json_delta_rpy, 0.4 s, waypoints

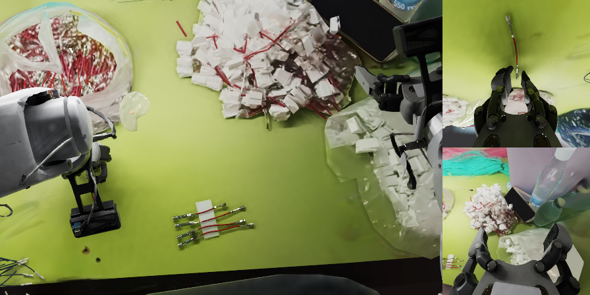R 469 -285 195, 83 11 -54, 14 -99 1, 121. L 403 187 12, 1 0 -100, -12 99 0, 16. Camera 191 -8 1007, 22 -2 -98, -11 -99 0

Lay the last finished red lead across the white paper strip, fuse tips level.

{"right": {"position": {"x": 0.7, "y": -0.4, "z": 0.0}}, "left": {"rotation": {"roll": 0.1, "pitch": 0.1, "yaw": 0.1}, "grip": 0.00}}
